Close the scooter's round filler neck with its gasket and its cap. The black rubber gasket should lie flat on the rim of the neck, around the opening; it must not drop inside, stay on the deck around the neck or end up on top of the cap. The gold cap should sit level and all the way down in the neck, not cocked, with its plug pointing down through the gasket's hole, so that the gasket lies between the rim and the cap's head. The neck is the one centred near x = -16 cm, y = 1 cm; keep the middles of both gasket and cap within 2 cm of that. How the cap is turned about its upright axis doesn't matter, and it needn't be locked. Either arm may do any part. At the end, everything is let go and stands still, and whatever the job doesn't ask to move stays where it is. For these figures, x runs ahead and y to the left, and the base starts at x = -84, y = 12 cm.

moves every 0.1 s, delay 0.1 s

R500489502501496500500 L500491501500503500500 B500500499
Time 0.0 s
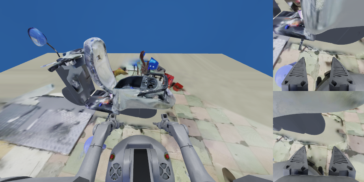C544 R565709347499587549600501502119e558602230 L453709347500588547600500500119e441602231 E500544

R501479504501493500500 L500482501501506500500
R502463505502486500500 L500468501502510500500
R502450506502481501500 L500458499502514499500
R505443507503479500500 L499451500503516499500
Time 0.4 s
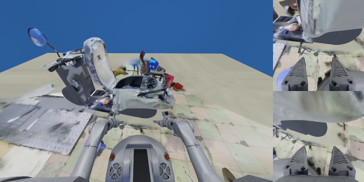C544 R565694350488586550598502519119e569602230 L454697349508587549599498487119e433600230 E500544

R505441508503479499500 L497448500503517500500
R503441509502478499500 L498447500502517501500
R503440511502478498500 L497447502502517501500
R504438512501479496500 L500447504501516502500
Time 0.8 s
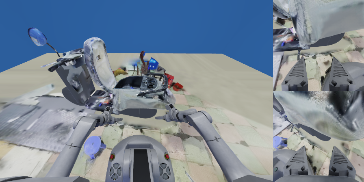C544 R564671353473584547587501548119e592598236 L455676348521585548593498463119e416592232 E500544

R501437511500479495500 L501446506500515503500
R497438511498479494494 L505445508498514504500
R495438511497479493494 L505444510497514505500
R495435514497479491490 L501444512495512508489e441404576
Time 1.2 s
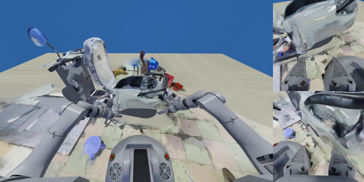C544 R561648355465588533569499573113e611586254 L459656350529586542584498446119e401580244 E500544

R494434516498480490493 L503437510492513510489e451385589
R494430519498481489491 L501424512489514513489e465369604
R492428520498480488494e515419574 L496413516488513516494e480354612
R493425522498481488492e504417571 L485406521488510518492e495347607
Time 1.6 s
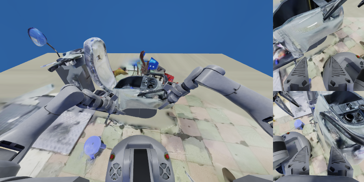C544 R555629355469594517545499589100e620565279 L472647349533590529573496432101e392560265 E500544

R490419522497480488495e494414568 L476401525489508519495e509342596
R490422522498481489494e489419558 L471402526490505518494e517344579
R491426523499482490500e486420548 L469403526491503517500e525348565
R493440521501487492500e488434533 L467410526493501516500e526363549
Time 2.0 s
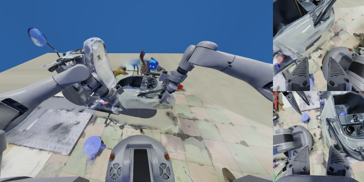C544 R551611358479598503524502597092e619544296 L477636349528595516564495423092e394536287 E500544

R494453518503491495500e490451520 L468418527495499514500e526379535
R495474510502496499500 L471430527498498511500e520405520
R497490503 L477445526502497507500e514432508
R499499499 L488461523504498503500e506462500
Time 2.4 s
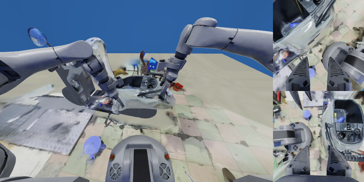C544 R550599362483598504517499598092e616530303 L469620352516598509564497423092e399514297 E500544

R498500498 L499481514503499500500
R498500498 L501496503
R499500498
hold
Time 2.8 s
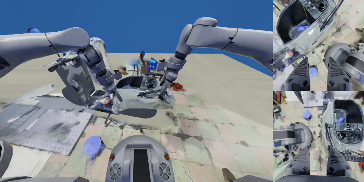C544 R550599362483598504517500599092e616530304 L469615356516598512565499424092e400507297 E500544

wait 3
B505500500
B510500500
B515500500
B519500500
B521500500
B522500500
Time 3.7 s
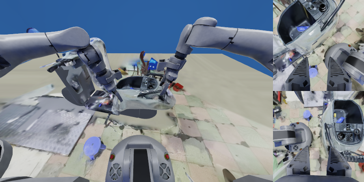C544 R546606361482598503518500598092e612537302 L465622356516598512564499423092e396514298 E500544

B522501500
B522501500
B522501500
B522501500
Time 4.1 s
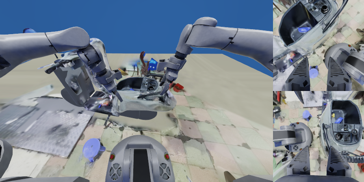C544 R546602359482598503517500599092e613532301 L465618353516598512565499424092e396509294 E500544

B522501500
B522501500
B523501500
B523501500
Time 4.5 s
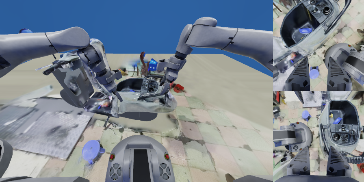C544 R542602360482598503515500599092e610532302 L461617353516598512566499425092e394509293 E500544

B523501500
B523502500
B522502500
B522502500
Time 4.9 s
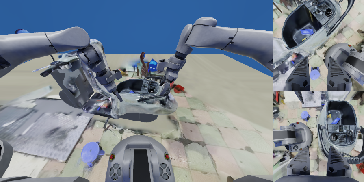C544 R546601359482598503517500599092e613531300 L465616353516598512565499424092e396508294 E500544

B522502500
B522502500
B522502500
B522502500
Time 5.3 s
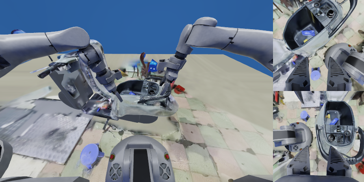C545 R547599358482598503516500599092e615529300 L467615352516598512565499424092e398506292 E500544

B522502500
B522502500
B523503500
B523503500
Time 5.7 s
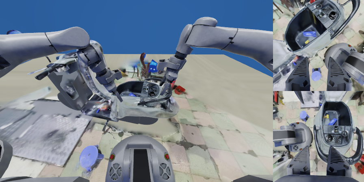C543 R550597362482598503516500599092e617527304 L469613355516598512565499424092e401504296 E500544

B523503500
B523503500
B522502500
B522502500
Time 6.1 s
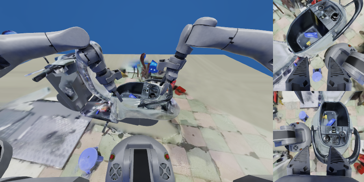C544 R547602363482598503516500599092e614532305 L466617356516598512566499425092e398509296 E500544

B522502500
B522502500
B522502500
B522503500
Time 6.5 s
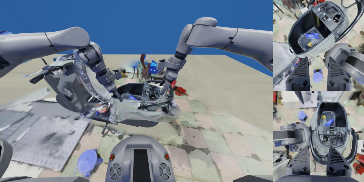C545 R544601357482598503517500599092e611531298 L463616351516598512565499424092e394508292 E500544

B522503500
B522503500
B523503500
B523502500
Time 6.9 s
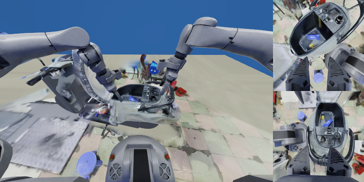C544 R545600361482598503517500599092e613530302 L465616355516598512565499424092e396507296 E500544

B523502500
B523502500
B522502500
B522502500
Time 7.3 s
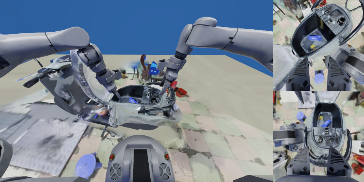C545 R541601362482598503517500599092e608531303 L460616356516598512565499424092e392508297 E500544

B522503500
B522503500
B522503500
B522503500
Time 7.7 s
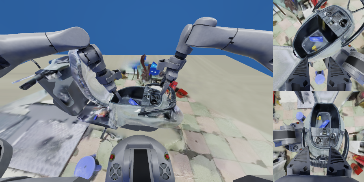C544 R544600359482598503517500599092e611530301 L463616353516598512565499424092e395508294 E500544

B522502500
B523502500
B523502500
B518502500
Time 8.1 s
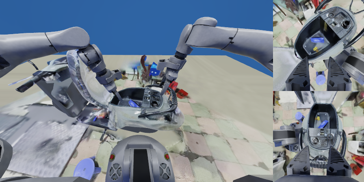C544 R544601358482598503516500599092e611531300 L463617352516598512565499424092e395508292 E500544

B513502500
B508502500
hold
hold
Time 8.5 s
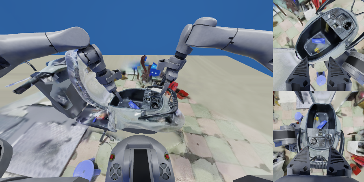C544 R545601359482598503517500599092e612531301 L464616353516598512565499424092e397508295 E500544

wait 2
R497503504500497498500 L502508504499495502500
R495506508500495497500 L503516509497490503500
R490510517501491496490 L508523519495484504492
R487515524501487495490e479488518 L511529523494480504492e545491534
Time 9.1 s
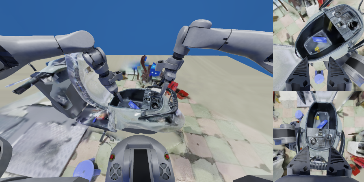C544 R543604362486599501510500600085e608530304 L464624355510599508575497434087e404508301 E500544

R484518529501484493488e471487522 L512532526494479505492e552495534
R480515535503483493492 L513529531495478505500
R481518531502484494488 L512540524494479505495
R483523525501486494492 L510551516493479505500
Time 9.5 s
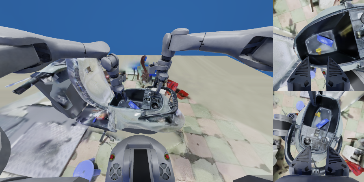C544 R537612373495600501488499599068e597528311 L468638365502600500592498462077e423511313 E500544

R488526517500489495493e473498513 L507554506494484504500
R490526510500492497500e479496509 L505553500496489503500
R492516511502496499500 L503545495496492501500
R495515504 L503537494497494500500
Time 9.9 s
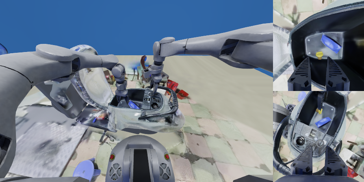C544 R534621379500600501477499597061e589528315 L469657367499600493598500480076e437522318 E500544

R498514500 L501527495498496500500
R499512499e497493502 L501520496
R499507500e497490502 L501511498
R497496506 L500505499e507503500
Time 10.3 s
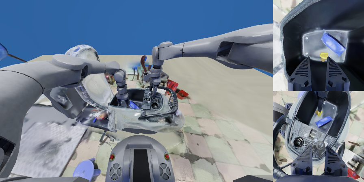C544 R534626378500600500477500597061e588528316 L469664366499600491599499483076e442528319 E500544

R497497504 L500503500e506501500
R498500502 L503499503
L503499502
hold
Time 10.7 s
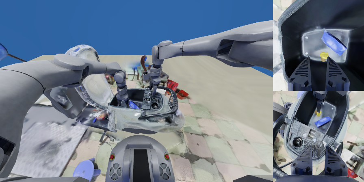C544 R534626378500600501477500597061e587527316 L469665365499600491599500483076e443528319 E500544

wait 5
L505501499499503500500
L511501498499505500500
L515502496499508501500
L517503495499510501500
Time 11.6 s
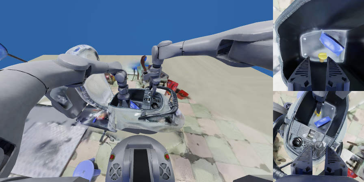C544 R534626379500600501477499597061e587527316 L473665366499600491597499478076e447529319 E500544

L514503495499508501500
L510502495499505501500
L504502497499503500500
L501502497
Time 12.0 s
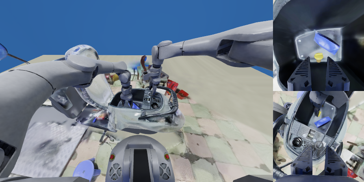C544 R534626379500600501477499597061e587527316 L478665365498600491595499470076e452529319 E500544

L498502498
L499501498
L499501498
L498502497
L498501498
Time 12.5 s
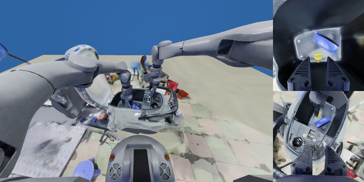C544 R534626379500600501477499597061e587527316 L478665365498600490595499469076e453529319 E500544

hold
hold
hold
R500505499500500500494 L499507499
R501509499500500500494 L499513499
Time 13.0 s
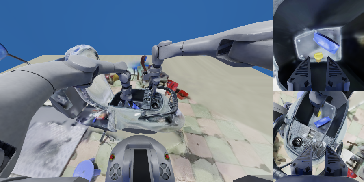C544 R533626379500600501477499597058e587527316 L477666364497599490595499469076e453530319 E500544

R501511498 L500516499500501500495
R501511498e497496501 L500516498500501500495
R501511499e496494502 L500515497500501501495
R500504504 L500515499
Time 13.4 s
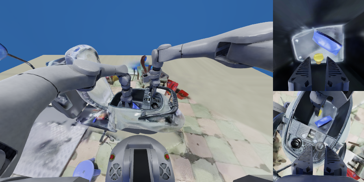C544 R534631378500600500477500597055e587527316 L477672364497599490595500468070e456534318 E500544

R500504502 L501515499
R501505500 L500515498
R501506499 L500513499
R501506499e497496501 L500511499
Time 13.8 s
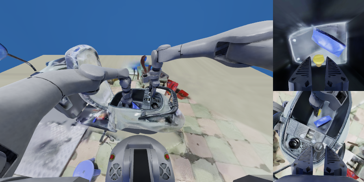C544 R533632379500600501477499597055e586527316 L477677363497599490595500468068e460538317 E500544

R501504499e497495501 L501507500
L500503501e508502498
hold
L504498504
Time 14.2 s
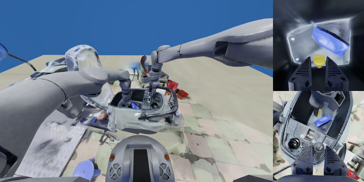C544 R534633378500600501477499597055e586526316 L476679363496599490595501468068e462540317 E500544

L504498503
L502499502
L501499502
hold
